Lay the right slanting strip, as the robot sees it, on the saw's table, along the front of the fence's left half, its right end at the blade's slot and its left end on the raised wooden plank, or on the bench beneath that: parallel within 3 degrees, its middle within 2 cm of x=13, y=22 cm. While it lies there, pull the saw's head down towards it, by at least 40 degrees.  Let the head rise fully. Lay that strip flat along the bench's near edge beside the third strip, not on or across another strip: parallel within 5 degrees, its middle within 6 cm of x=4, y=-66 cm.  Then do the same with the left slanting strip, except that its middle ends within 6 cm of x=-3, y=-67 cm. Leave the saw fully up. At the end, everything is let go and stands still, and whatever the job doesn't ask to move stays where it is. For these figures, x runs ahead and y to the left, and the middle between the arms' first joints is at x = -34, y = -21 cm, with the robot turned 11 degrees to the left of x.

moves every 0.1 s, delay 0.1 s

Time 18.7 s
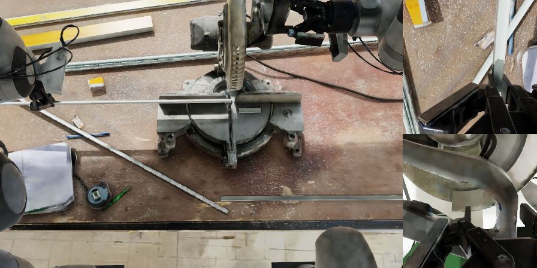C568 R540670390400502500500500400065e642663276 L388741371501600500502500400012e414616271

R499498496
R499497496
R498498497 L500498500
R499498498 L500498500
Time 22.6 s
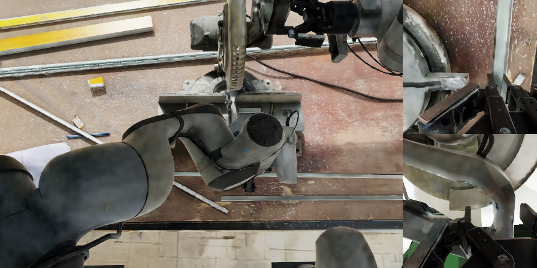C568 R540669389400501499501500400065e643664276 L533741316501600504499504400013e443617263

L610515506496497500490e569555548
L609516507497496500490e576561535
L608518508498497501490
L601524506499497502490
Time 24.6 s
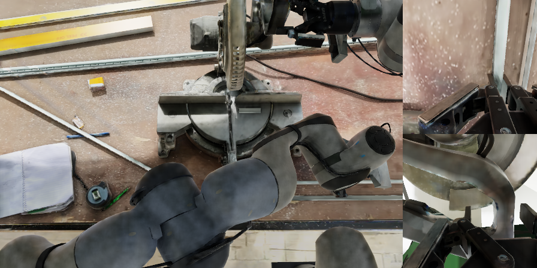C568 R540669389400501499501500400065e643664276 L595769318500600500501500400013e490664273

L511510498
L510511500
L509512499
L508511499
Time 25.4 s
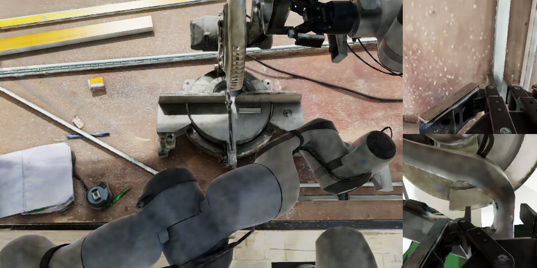C568 R540669389400501499501500400065e643664276 L598773317501600500501500400013e492668272

L498497501
L497498500
L497499499
L497499499
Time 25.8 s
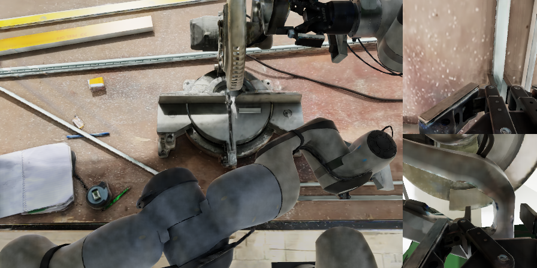C568 R540669389400501499501500400065e643664276 L598772318502600500502500400013e492669272

L497499499
L497499499
L497499499
L497499499
L497498499500500501516
L497498499500500501516
L497498499500500501516
L497498499500500501507
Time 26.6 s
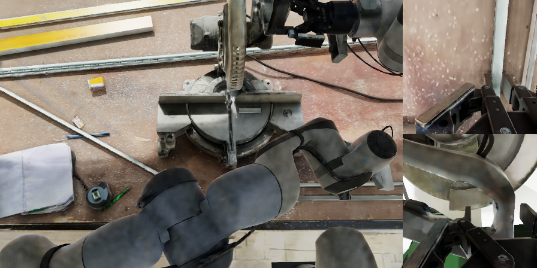C568 R540669389400501499501500400065e643664276 L598772318502600500502500400024e492669272

L497489499e501491491
L497480499e501487488
L497462499
L497447498
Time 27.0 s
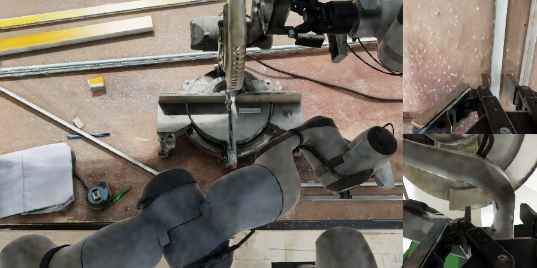C568 R540669389400501499501500400065e643664276 L598769318502600499502499400028e492666271

L477438497501502501500
L457435497500503501500
L428454497500505501500
L407473496500506501500e445413476
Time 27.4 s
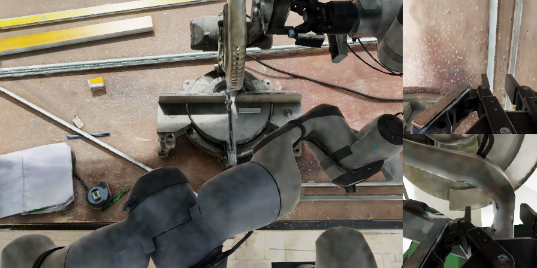C568 R540669389400501499501500400065e643664276 L593751319502600500500500400028e487654268

L397490494500507500500e439419476
L393499492500507500500
L394501489500507500505
L398499489501507499505
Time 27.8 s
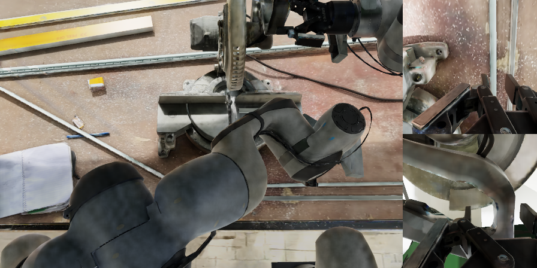C568 R540669389400500499501500400065e643664276 L564746320499600499493499400028e471632263

L401497491501507498505
L403495494502508498500
L403494496503508498500
L404493498503509498500
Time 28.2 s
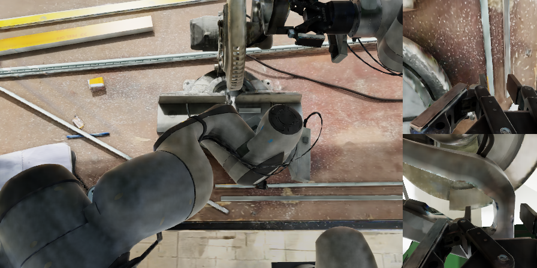C568 R540669389400500499501500400065e643664276 L534746318498600497487497401033e453619259

L405492499504509498500
L407492501504509498500
L408492504504509498500
L409492507504509498500
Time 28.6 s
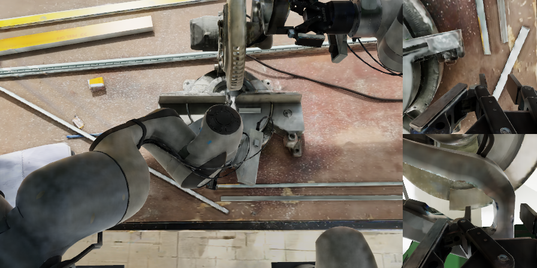C568 R540669389400500499501500400065e643664276 L504746318498600497479496402033e435612254

L410492513504509498505
L411493518504508498505
L413494525505508497505
L415495530505507498500
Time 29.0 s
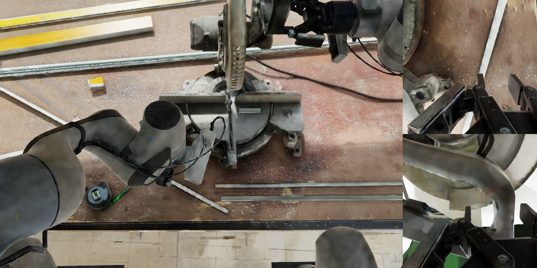C568 R540669389400500499501500400065e643664276 L474746320497600496472496404038e418610248

L417496537505507498500e479501484
L418497542505507499500e489501492
L419498549505507500500
L419500554505506501500
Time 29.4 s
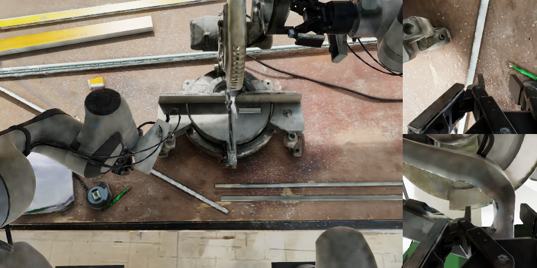C568 R540669389400500499501500400065e643664276 L448746328500600496466497406038e409611244

L420502560505506502500
L418504567505506504500
L416507570504506505500
L415509572503506506500
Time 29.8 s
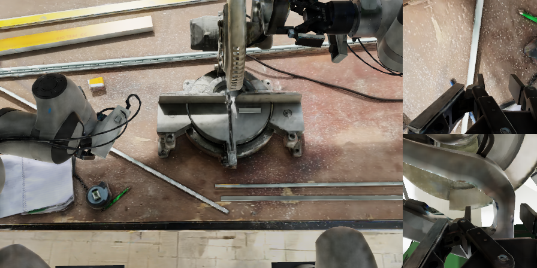C568 R540669389400500499501500400065e643664276 L424747340505600499461501408038e408611247

L412510573502506508500
L410511574502506509500
L417513569501506510500
L424517562500506510500
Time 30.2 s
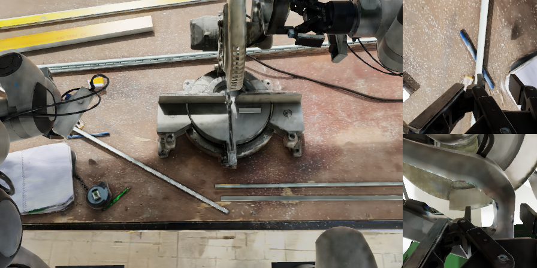C568 R540669389400500499501500400065e643664276 L401748356506600502457504410038e417613262

L443524549499505509500e524531569
L460530539498504507500e515530559
L477529528499502504500
L487525522500502503500
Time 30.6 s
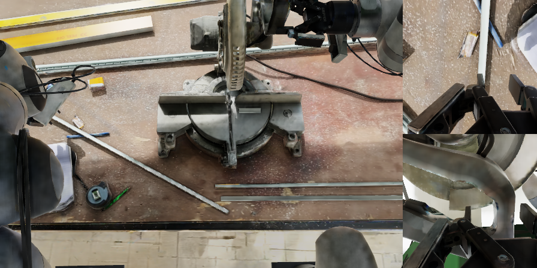C568 R540669389400500499501500400065e643664276 L385755366501600501453501412038e424619278

L491515519501502503500
L493507518502502503500
L494502518502501503500
L493501517502501503500
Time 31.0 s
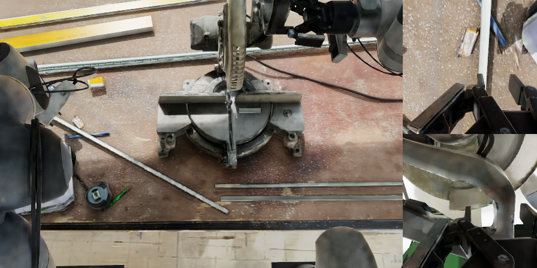C568 R540669389400500499501500400065e643664276 L384759367501600499453499412038e425622283

L493501517502501503500
L493502516502501503500
L494502514502501503500
L495503510
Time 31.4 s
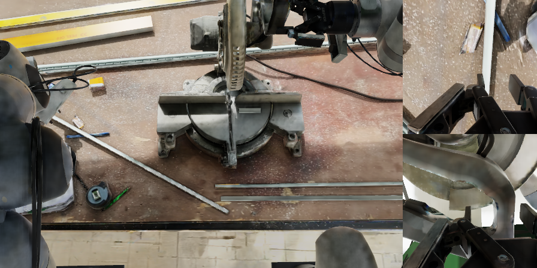C568 R540669389400500499501500400065e643664276 L383759369500600501453500412038e425623284

L497503505
L499502502
hold
hold
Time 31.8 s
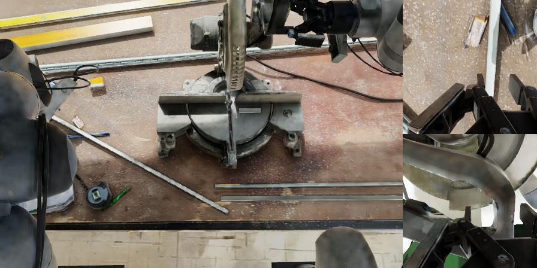C568 R540669389400500499501500400065e643664276 L382760371497600501452500412038e426624286

L501498499
L501498499
L501498499
L501498499
L501498499
L501498499
L501498499
L501507499
L502516499
L501525499
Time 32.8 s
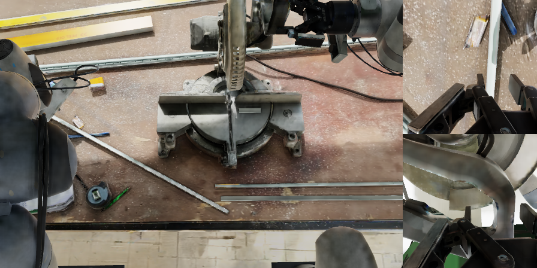C568 R540669389400500499501500400065e643664276 L383760371498600502452500412038e426624287

L499534498
L498534498
L497532498
L497524499
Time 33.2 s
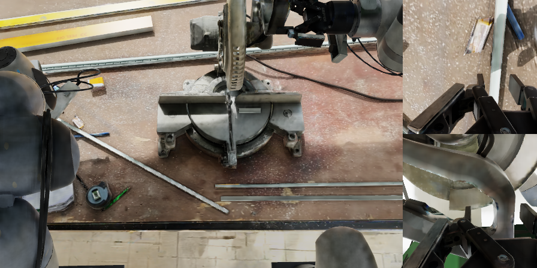C568 R540669389400500499501500400065e643664276 L383767371499600502452502412038e426627290

L497517500
L497510501
L497507502
L498505503499500501462
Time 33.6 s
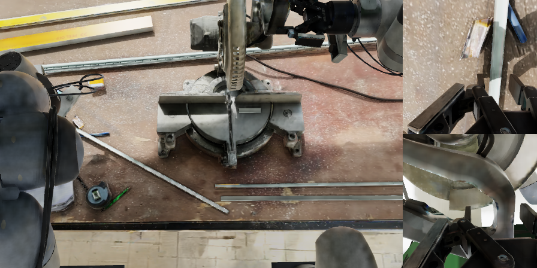C568 R540669389400500499501500400065e643664276 L383771370499600502452501412038e426629292

L498505503499500501462
L498506502499500501463
L498506501499500501479
L498506501499500500488
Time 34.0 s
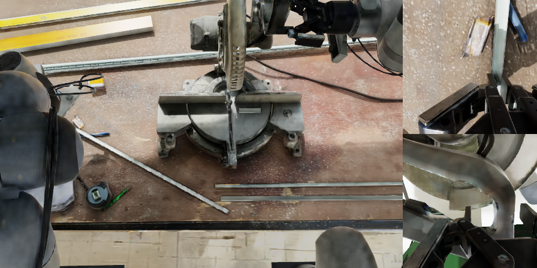C568 R540669389400500499501500400065e643664276 L383771371499600502452501412013e426629292

L499506501499500500488
L499505500499500500488
L499503500
L499502499
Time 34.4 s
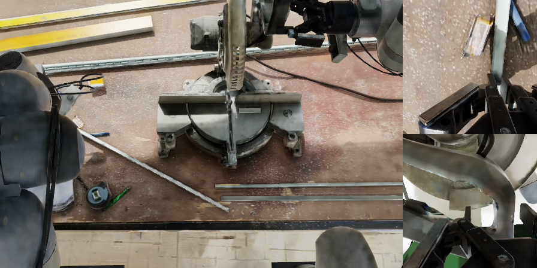C568 R540669389400500499501500400065e643664276 L383772371498600502452501412012e426630293

L500502498
L500502497
L500495497
L500487497
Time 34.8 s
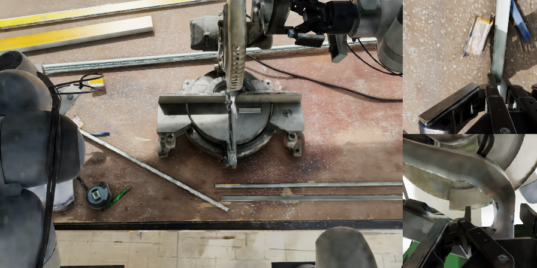C568 R540669389400500499501500400065e643664276 L383772372498600502452501412012e426630293

L500467497
L501447497498500499490
L502429498
L506417497500499497490
L509426495500499497490
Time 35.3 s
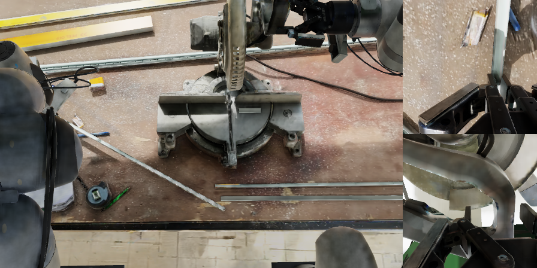C568 R540669389400500499501500400065e643664276 L380762373498600499451498413012e426627290

L509441492500498497490
L508462490
L507478491
L506488491
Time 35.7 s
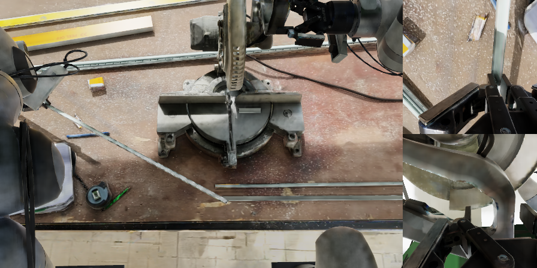C568 R540669389400500499501500400065e643664276 L381747373501600500451501413012e423621281

L505491492
L505491492
L504491492
L505491492
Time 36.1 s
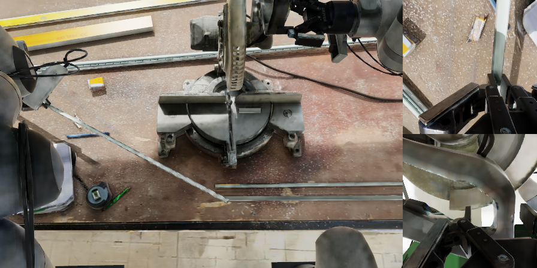C568 R540669389400500500500500400065e643664276 L382747373500600499451500413012e423620280

L505492494
L503494495
L502496497
L500498498
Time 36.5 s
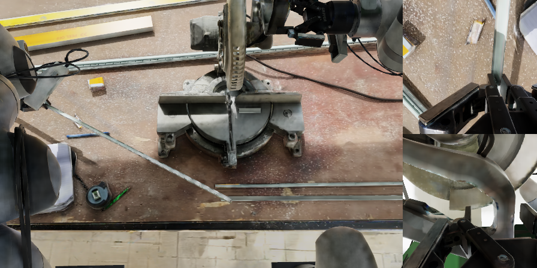C568 R540669389400500500500500400065e643664276 L383745371500600499452499412012e423619278

hold
hold
L499502502
L499502502
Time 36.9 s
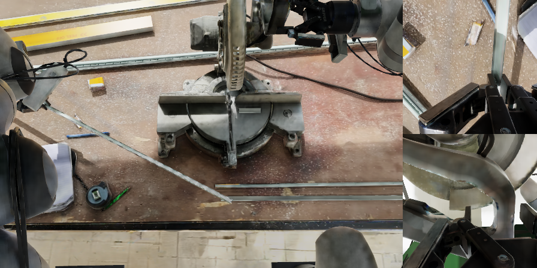C568 R540669389400500500500500400065e643664276 L383744371501600500452500412012e422618276

L499502502
L499502502
L499502502
L499502502
L499502502
L495501503500496501490
L490501504500493501490
L482501505500486502490
L474501507501481502490
L467501509501476502490
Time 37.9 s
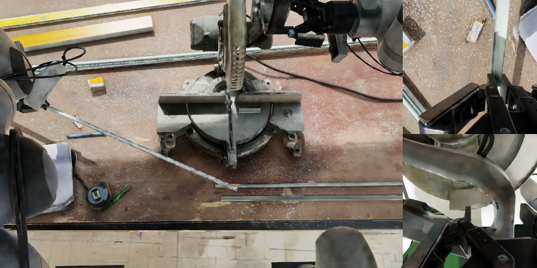C568 R540669389400500500500500400065e643664276 L381744370500600500460500408012e422618277

L464501511501473502490
L467501512501474502490
L470502511501476501490
L478502510500481500490
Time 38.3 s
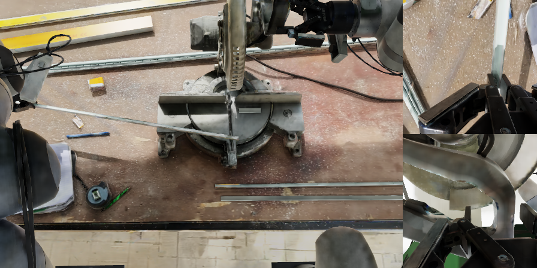C568 R540669389400500500500500400065e643664276 L372744372497600500485500401012e423620280

L483502509500485500490
L489505508500491499490
L493509507500494499490
L495514505500497499490
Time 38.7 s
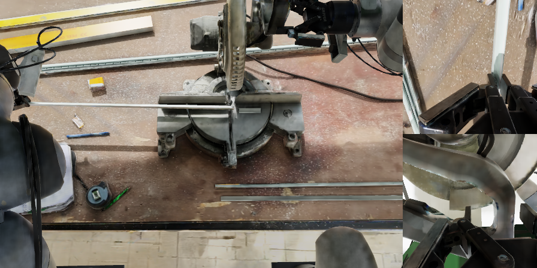C568 R540669389400500500500500400065e643664276 L368744373496600500498500400012e423622283

L496517505
R500500500500500500460 L496517506
R500500500500500500460 L496517507
R500500500500500500460 L495515509
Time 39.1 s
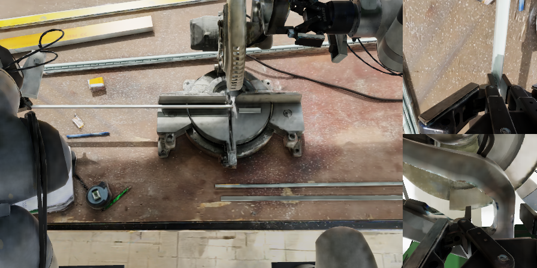C568 R540669389400500500500500400057e643664276 L368748372496600498500498400012e424623285

R500500500500500500460 L495513509503500499490
R501500501500501500467 L495509509503500499490
R501500501500501500466 L495506508503501499490
R501500501500501500466 L495503508503501499490
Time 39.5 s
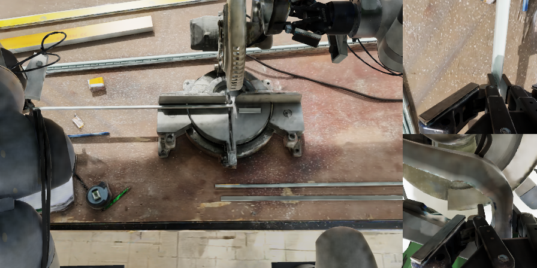C568 R540669389400500499501500400035e643664275 L368752372496600497502497400012e425625287

L495502508503501499490
L495502508503501499490
L495502508503501499490
L495503506
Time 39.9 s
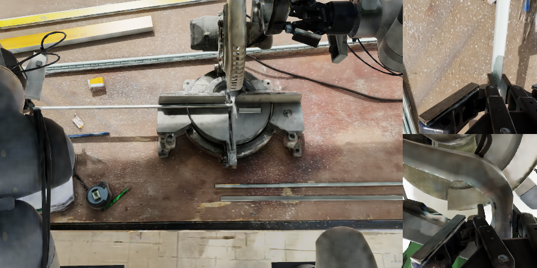C568 R540669389400500499501500400035e643664275 L368752373496600498501498400012e425625288

L497502504
L499502503
L501501502
hold
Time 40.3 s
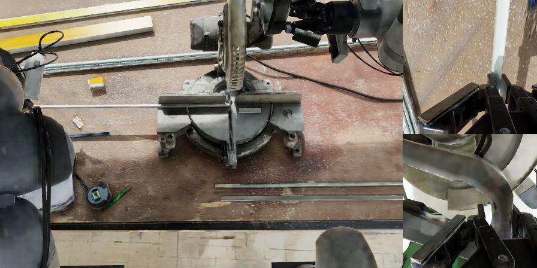C568 R540669389400500499501500400035e643664275 L366752374497600500501500400012e424626289

hold
hold
hold
R501503490 L500500499500500500528
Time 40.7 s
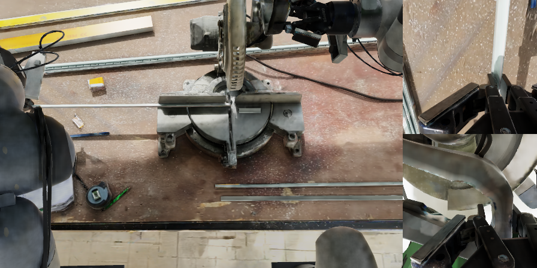C568 R540669389400500499501500400035e643664275 L367752374497600500501500400012e424626289

R501506480 L500500499500500500528
R501508472 L500500499500500500528
R501511464 L500500499500500500518
R501513459500496500490 L500500499500500500506
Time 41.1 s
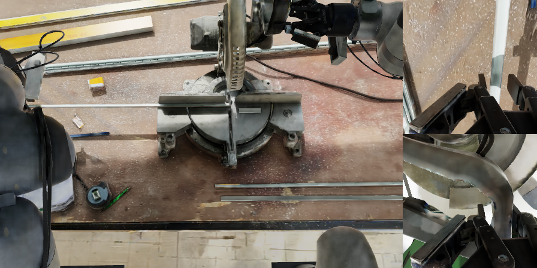C568 R540669389400500503497502400035e644664273 L367752374497600500501500400037e424626289

R501515453502494500490
R501517448504493500490
R500500500500500500490 L500500500
hold
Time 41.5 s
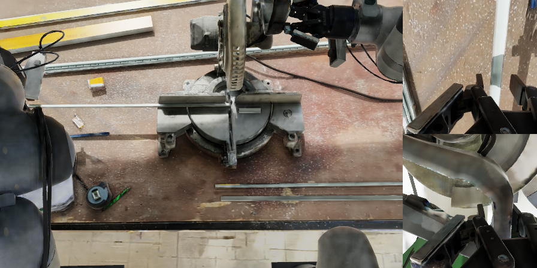C568 R540669389400499507493503400035e645665271 L367752374497600500501500400040e424626289

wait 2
R500505485497494499490
R500509470495490499490
R500511463497490499490
R500514456498490499490
R500515452500490499490
R500517448501490499490
R500518444503490499490
R500520440505490499490
R501523435507490498490
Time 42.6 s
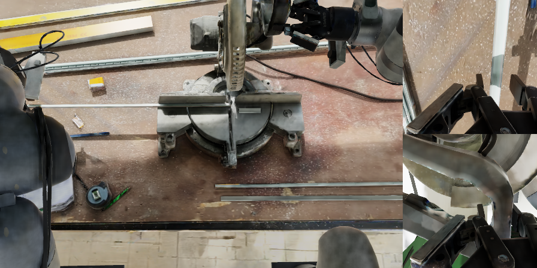C568 R540669388400499508492505400036e645665270 L367752374497600500501500400040e424626289

R501526431509490498490 L500501500
R501531424512490498490
R501536418514490498490 L500502500
R501543413517490497490e521529443 L500502500500500499500
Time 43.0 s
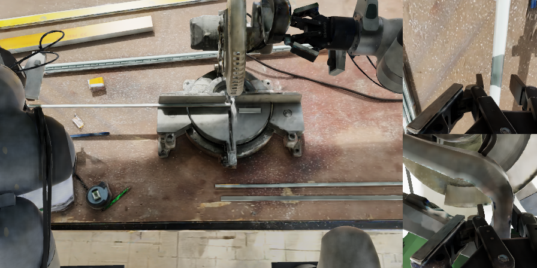C568 R540671382400498507492514401035e648667265 L367752374497600500501500400040e424626289

R502550409519490497490e520533439 L500503500
R502558407521491496490 L500503500
R502564408522492497490 L500502500
R502571411523493496490 L500502500
